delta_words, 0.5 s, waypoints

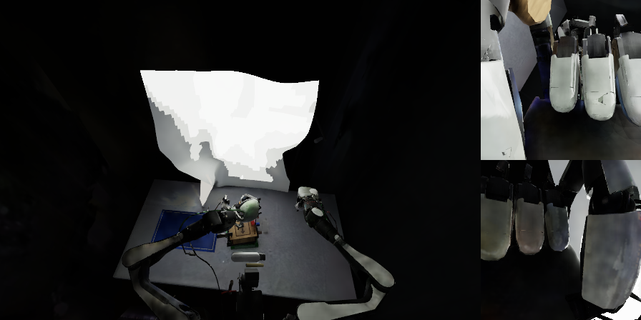R 304 1017 542, -60 77 22, -34 0 -94, 0, tips 44 85 65, 46 59 70, 26 76 6, 41 75 -7, 54 72 -21. L 10 895 475, -8 97 24, 97 2 23, 18, tips 44 -93 68, 44 -48 68, 25 -71 7, 30 -78 -18, 50 -69 -22. Camera 1209, 0 77 64, 100 -1 0

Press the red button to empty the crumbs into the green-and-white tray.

R right 0t500500500 L left 120 up 15 away 3 tipaway 2 ccw 32 tipleft 1 close 18t499500500r500500500l500500500
